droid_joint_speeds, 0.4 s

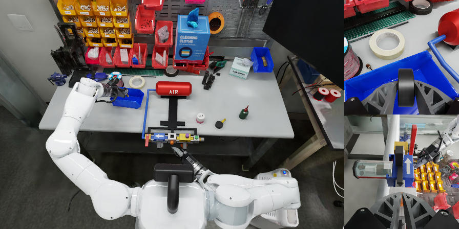R joints -48 -25 -15 -124 -41 27 -35, 338 10 27, 68 73 0, 0 0 100, 0. L joints -12 -34 18 -60 -76 35 -36, 659 323 109, 61 -35 -71, -50 -87 1, 18. Camera -143 2 1061, 56 2 -83, 5 -100 1

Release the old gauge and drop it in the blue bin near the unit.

[0.19, 0.20, 0.05, -0.24, 0.22, -0.32, 0.35, 0.46, -0.01, 0.00, 0.00, 0.00, 0.00, 0.01, 0.00, 0.41]
